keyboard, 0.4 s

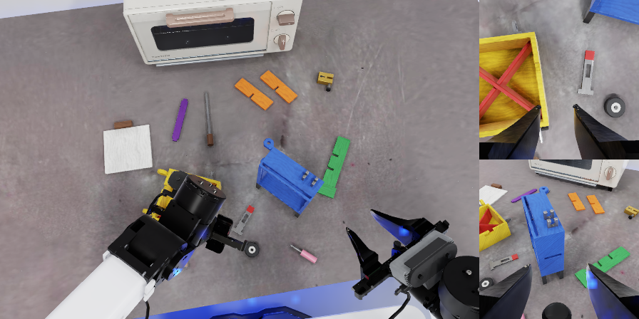R 196 574 100, -49 47 73, 83 0 55, 48. L -57 661 123, 20 92 33, 91 -6 -40, 29. Camera 764, 0 94 34, 100 0 0

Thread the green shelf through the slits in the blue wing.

R> x1 L> d49 r6 w42 i20 e8 l10 x1
